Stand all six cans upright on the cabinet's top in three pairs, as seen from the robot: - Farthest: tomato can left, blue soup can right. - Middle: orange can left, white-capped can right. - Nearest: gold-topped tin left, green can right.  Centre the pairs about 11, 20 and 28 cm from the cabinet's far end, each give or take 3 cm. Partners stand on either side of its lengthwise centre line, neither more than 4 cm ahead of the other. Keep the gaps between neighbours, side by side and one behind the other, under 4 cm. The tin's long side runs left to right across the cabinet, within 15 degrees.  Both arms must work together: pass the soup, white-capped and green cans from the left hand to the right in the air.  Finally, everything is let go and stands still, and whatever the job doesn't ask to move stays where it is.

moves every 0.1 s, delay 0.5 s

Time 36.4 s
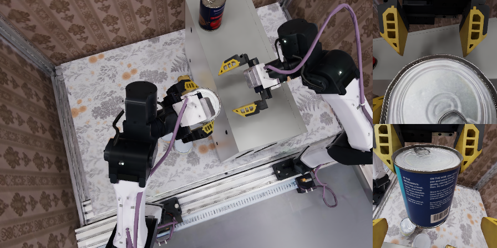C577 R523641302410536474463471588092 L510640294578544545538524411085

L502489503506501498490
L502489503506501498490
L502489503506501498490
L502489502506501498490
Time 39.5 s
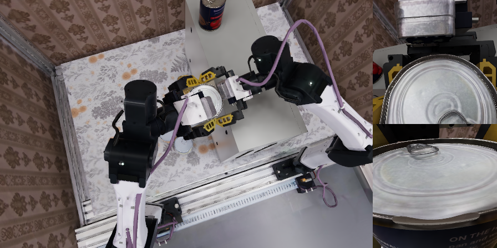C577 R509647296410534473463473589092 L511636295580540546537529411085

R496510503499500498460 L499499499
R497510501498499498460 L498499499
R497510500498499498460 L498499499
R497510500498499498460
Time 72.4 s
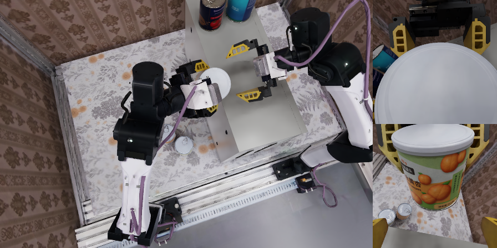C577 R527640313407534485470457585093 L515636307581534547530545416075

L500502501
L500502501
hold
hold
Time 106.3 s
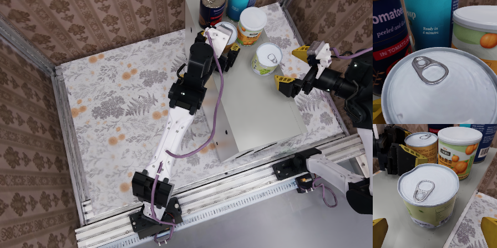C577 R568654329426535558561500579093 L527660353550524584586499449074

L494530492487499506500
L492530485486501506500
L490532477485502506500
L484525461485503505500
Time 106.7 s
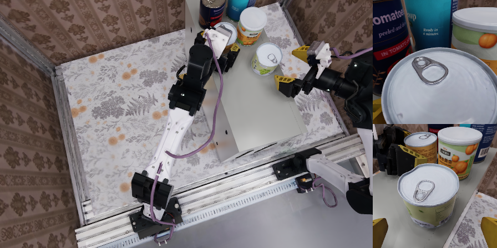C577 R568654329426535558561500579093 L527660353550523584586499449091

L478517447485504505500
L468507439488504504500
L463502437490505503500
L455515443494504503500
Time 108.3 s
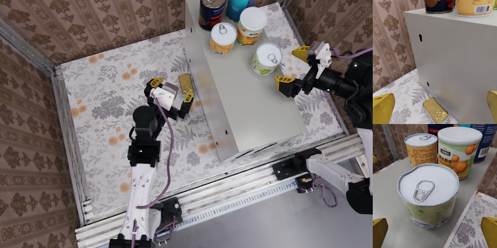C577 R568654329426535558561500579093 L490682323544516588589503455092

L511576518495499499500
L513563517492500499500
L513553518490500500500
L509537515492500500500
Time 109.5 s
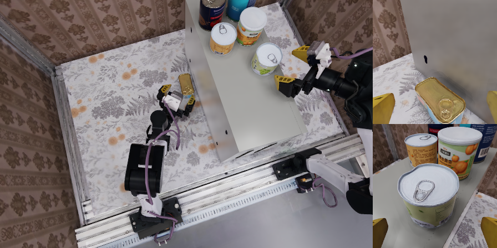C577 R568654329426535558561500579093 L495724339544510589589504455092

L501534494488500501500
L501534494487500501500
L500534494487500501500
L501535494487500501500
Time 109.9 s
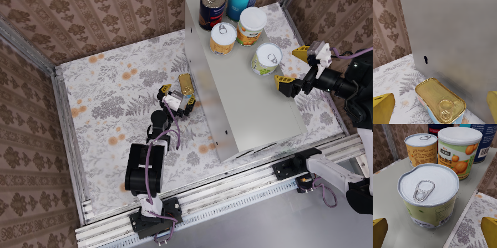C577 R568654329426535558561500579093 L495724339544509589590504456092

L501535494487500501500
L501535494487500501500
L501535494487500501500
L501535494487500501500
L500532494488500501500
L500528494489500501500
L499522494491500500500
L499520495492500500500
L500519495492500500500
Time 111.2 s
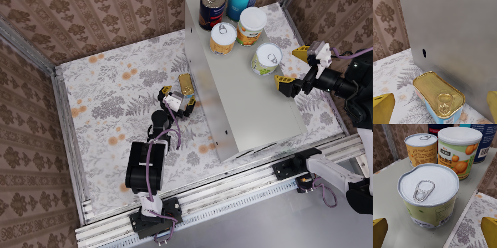C577 R568654329426535558561500579093 L495728339544513589590502455092

L500516495493500501500
L502520496494502501500
L504524497494504502500
L508540502488506504500
L512549507484507505500
L512544514486505505500
L511541515489502504500
L510534512492501503500
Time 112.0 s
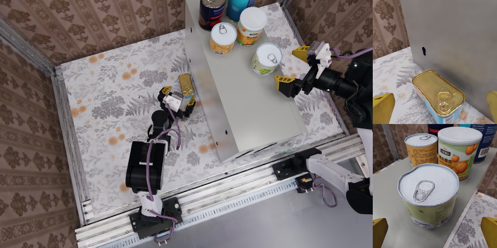C577 R568654329426535558561500579093 L495731338544515589590501455092

L508528511495501502500
L505522508495501502500
L503518505495500502500
L502514501496500502500
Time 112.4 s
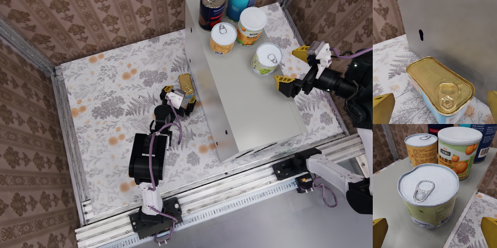C577 R568654329426535558561500579093 L497740344545522586589500454092

L502513498495501502500
L497511493496503502500
L492507488497505501500
L486505486498505501500
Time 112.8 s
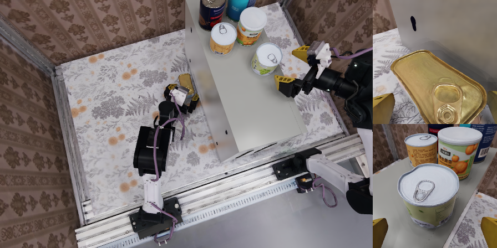C577 R568654329426535558561500579093 L500744348546523586588499453092

L481504484498505501500
L477501484499504501491
L478497485500504501491
L482495487501503501492
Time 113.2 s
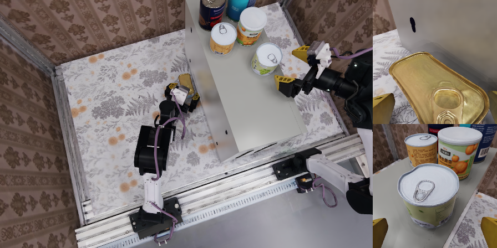C577 R568654329426535558561500579093 L500744348546523586588500453092

L485492490501503501500
L492490492502503501500
L497489493502504501500
L499489493502503501500
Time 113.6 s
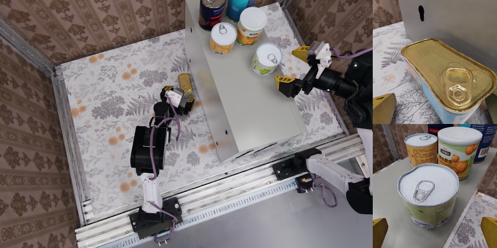C577 R568654329426535558561500579093 L493747346546526585588498453084

L499489493502503501500
L499489493502503501500
L499489493502503501500
L499489493502503501500
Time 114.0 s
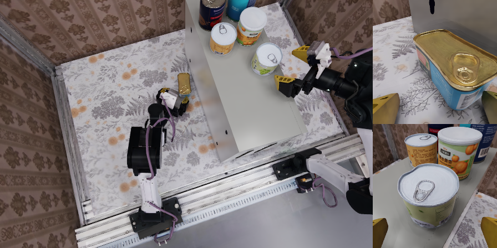C577 R568654329426535558561500579093 L490748345546527585588497453082

L499490495502503501500
L500493497
L501499498
L501502498
L501503498
L501503498
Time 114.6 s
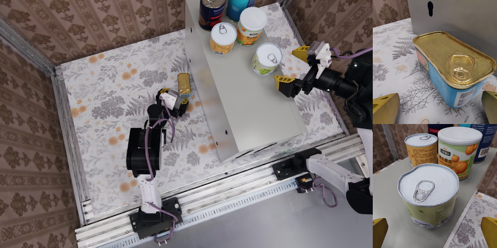C577 R568654329426535558561500579093 L490746344547525585588499452082

L500503498
L500503498
L500503498
L500503498
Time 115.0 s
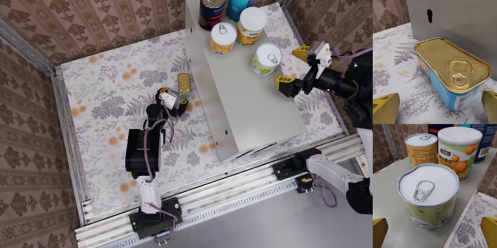C577 R568654329426535558561500579093 L490745344548525584587499451082

L500503498
L500503498
L500502499
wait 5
L501500501499497499500
L503498502500493498500
L505498502500490498506
L505498503500487498506
L507500505500486499500
L505503506500485499500
L504503512499486499500
L505504517499487499500
L506504520499491499500
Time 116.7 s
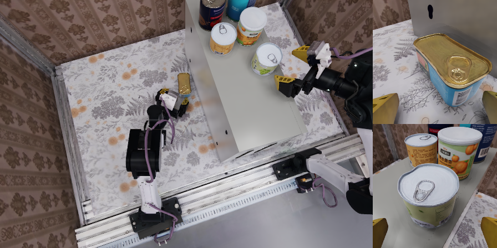C577 R568654329426535558561500579093 L491746343544527586589498454087

L507506522498494499500
L505513517496496499500
L503520511495496499500
L503524506494497499500
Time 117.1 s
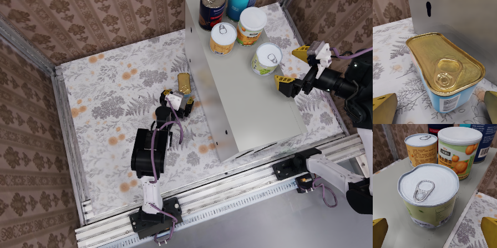C577 R568654329426535558561500579093 L494746344537527589592499462087

L503525503494497499500
L499521501494498499500
L496519498495500499500
L491516497497501500496
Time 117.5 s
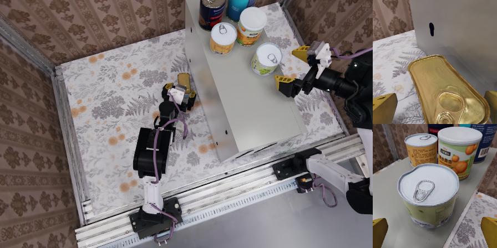C577 R568654329426535558561500579093 L496741350536522591593500463087

L488512496498501501500
L483510496499500500490
L482507497500500500492
L484505499500499500493
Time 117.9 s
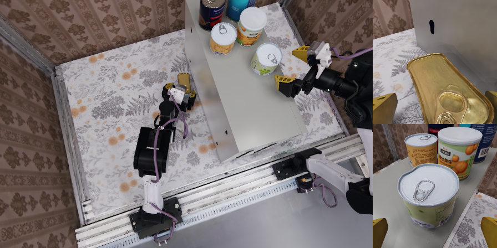C577 R568654329426535558561500579093 L496743350536523591593500464087

L487503500
L493503500
L498503500
L499503500
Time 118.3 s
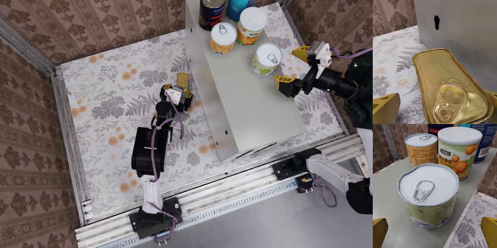C577 R568654329426535558561500579093 L491744349536524590593499463077

L499503500
L499503500
L499503500
L500503500
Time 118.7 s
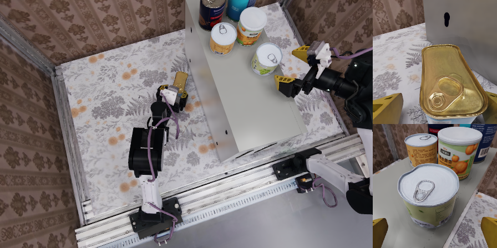C577 R568654329426535558561500579093 L488744349536524590593499463075

L500503500
L499503500
L499503500
L500503500
L500503500
L500503500
L499503500
L500503500
L500503500
L500504500
L499504500
L499504500
L499504500
L499504500
L500504500
L500504500
L499505500
L499505499
L500506499
L500513499498495499500
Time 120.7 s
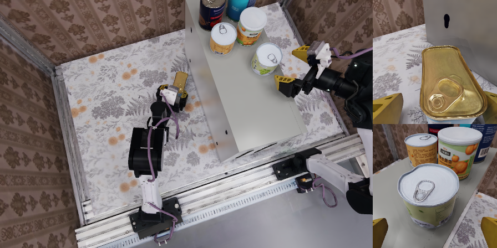C577 R568654329426535558561500579093 L488743349536524590593499463075

L500519499497491498500
L503518504498489498500
L505515510499487498500
L507515510497491499500
L507514511496494499500
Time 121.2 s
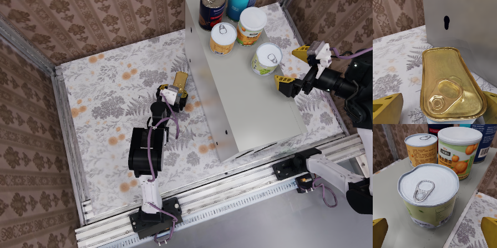C577 R568654329426535558561500579093 L488743349536523591593500463075

L503510510497496499489
L501511507496497499489
L501513504495497499460
L501513504495497499460
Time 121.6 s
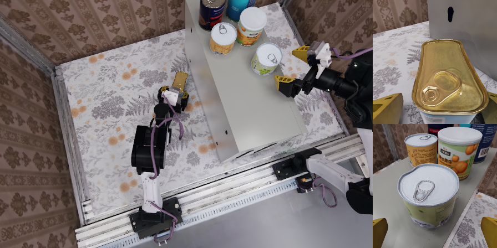C577 R568654329426535558561500579093 L490747349530524592595499469075

L501513504495497499460
L500513504495497499460
L500513504495497499460
L501513504495497499490
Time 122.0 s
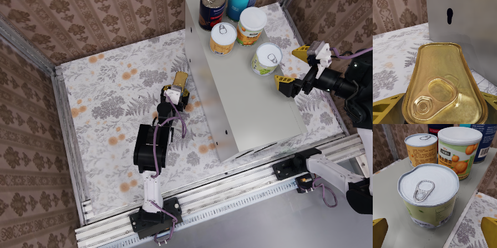C577 R568654329426535558561500579093 L491747351529523593595500470052

L501513503495497499490
L501514503495497499490
L500514503495497499490
L500497504498497499490
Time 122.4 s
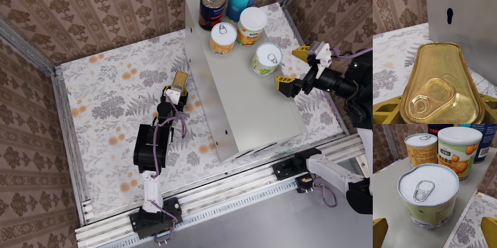C577 R568654329426535558561500579093 L491747351529523593595499470052

L501478506501497498490
L501470502498498499490
L501462499496500499490
L496448490495505499490
L494438483496510499490
L488422477496513498490
L484411474497515498490
L486408468496518497490
L490409464495520496490
L495408462495522496490
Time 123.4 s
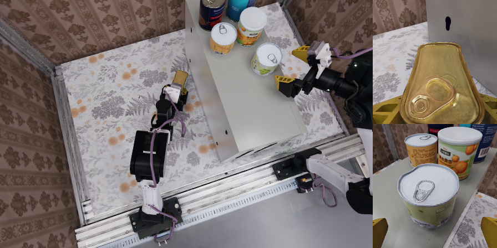C577 R568654329426535558561500579093 L490737348532530590595497468052

L499408457494523495490
L505407453494525495490
L509407450495526494490
L517409450495528493490
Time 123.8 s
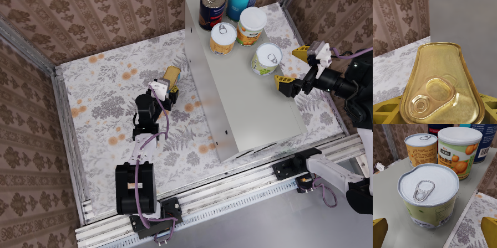C577 R568654329426535558561500579093 L480711341541531586591494458052

L523411449496529492490
L537416455498531493490
L546426463500532493490
L561449477501531494490
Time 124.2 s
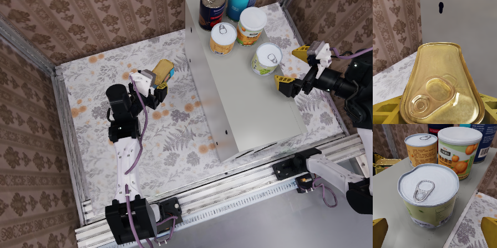C577 R568654329426535558561500579093 L475682333556531577582491444052

L574463487503530495490
L584478495505527496490
L583484501508523497490
L571492505508516498490
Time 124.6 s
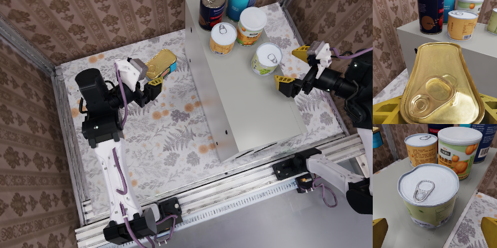C577 R568654329426535558561500579093 L479650324573525564566496425052

L560494509509510498490
L545498510507504498490
L537503511505501498490
L526506509501500499490
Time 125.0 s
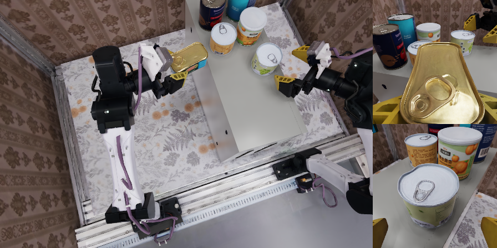C577 R568654329426535558561500579093 L503643323588521542543499410052

L519505506
L511501504
L507499503
L506495501
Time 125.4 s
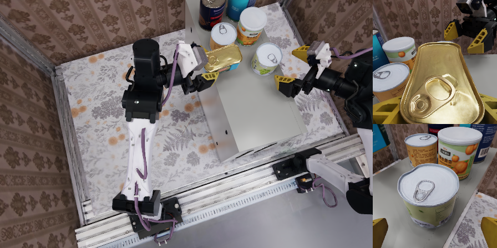C577 R568654329426535558561500579093 L520645324593517533532505406052

L506494500
L506494500
L506495499
L506495499
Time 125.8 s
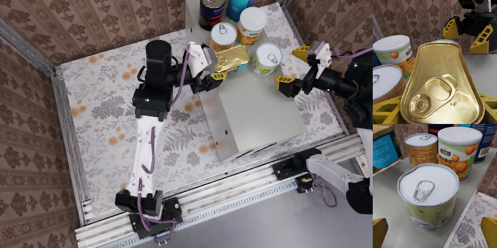C577 R568654329426535558561500579093 L524647326593518533533505406052

L506495499
L506495499
L506495499
L506495499
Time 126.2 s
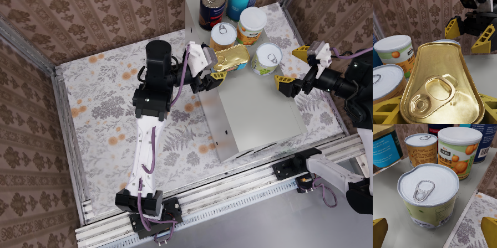C577 R568654329426535558561500579093 L524647326593517533533505406052

L506495499
L506495499
L505495499
L502495500
L500496501
L500496500
L500496500
L500496500
L500496500
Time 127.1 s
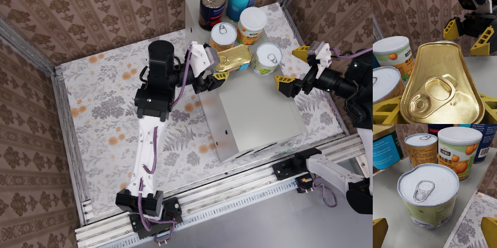C577 R568654329426535558561500579093 L525647326593517533533504406052

L500496500
L500496500
L500496500
L500496500
L500496500
L502500503499500501490
L504504506
L505517509496500502490
L506532510493500503490
L504530506495500502490
L502527500498500501490
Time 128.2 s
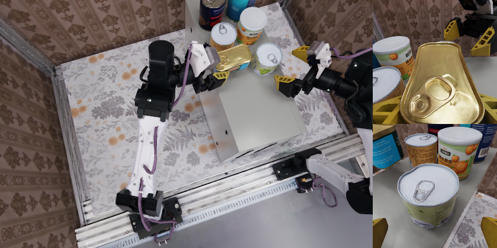C577 R568654329426535558561500579093 L525646326593517534533505406052

L500527498498500501490
L499522496498499501490
L498512494498499501490
L498506492498500501490
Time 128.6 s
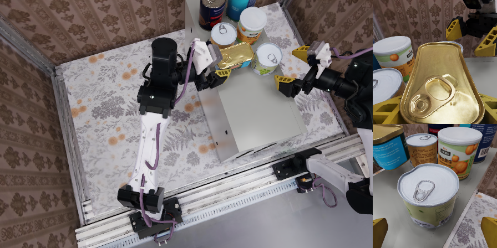C577 R568654329426535558561500579093 L527650328593518533533503406052

L498503491496500502515
L498501491495500502515
L498501490495500502514
L498503490494500502500
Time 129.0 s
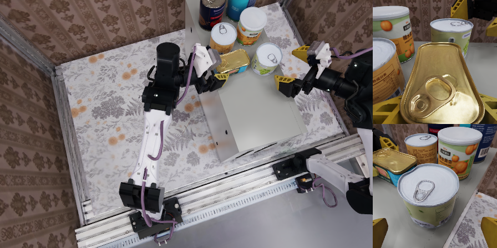C577 R568654329426535558561500579093 L527660330592521533534498406052

L491502483493502502500
L485496476492504501500
L474484472492505501500
L465474469491505500500
